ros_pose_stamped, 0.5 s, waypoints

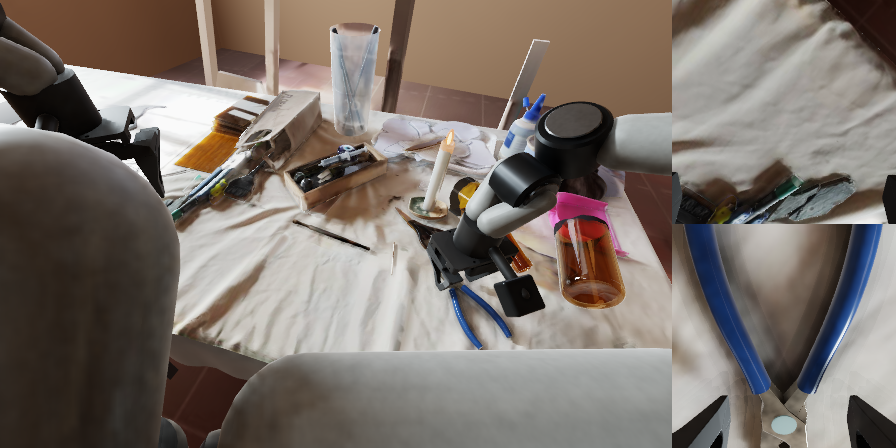R 328 -135 20, 0 1 -100, -30 95 1, 52. L 334 317 193, -1 -1 -100, -33 94 0, 89. Base. Camera 56 59 428, 70 -1 -72, -1 -100 0
right_pose: {position: {x: 0.3277, y: -0.1345, z: 0.0202}, orientation: {x: -0.152, y: 0.988, z: 0.003, w: 0.003}}
right_gripper: {position: 0.0523}
left_pose: {position: {x: 0.3336, y: 0.3174, z: 0.1933}, orientation: {x: 0.169, y: -0.986, z: 0.003, w: 0.003}}
left_gripper: {position: 0.0895}
base: {forward: 0.0000, left: 0.0000, turn_left: 0.000}

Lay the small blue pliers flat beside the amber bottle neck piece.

right_pose: {position: {x: 0.3276, y: -0.1334, z: 0.0129}, orientation: {x: -0.153, y: 0.988, z: 0.004, w: 0.004}}
right_gripper: {position: 0.0527}
left_pose: {position: {x: 0.3338, y: 0.3173, z: 0.1931}, orientation: {x: 0.169, y: -0.986, z: 0.003, w: 0.003}}
left_gripper: {position: 0.0894}
base: {forward: -0.0003, left: 0.0000, turn_left: 0.000}
